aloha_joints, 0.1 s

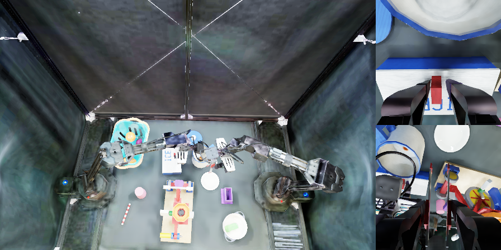R joints -25 -18 21 20 64 -45, 83 -124 237, -11 47 -87, -96 -26 -2, 36. L joints 22 32 -15 2 81 17, 173 42 67, -1 13 -99, -100 -5 0, 20. Camera -229 5 1247, 44 -1 -90, 2 -100 2
[0.376, 0.554, -0.260, 0.031, 1.409, 0.295, 0.32, -0.440, -0.307, 0.361, 0.354, 1.117, -0.794, 0.58]

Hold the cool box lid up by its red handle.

[0.376, 0.523, -0.266, 0.032, 1.421, 0.295, 0.15, -0.440, -0.307, 0.361, 0.354, 1.117, -0.794, 0.53]
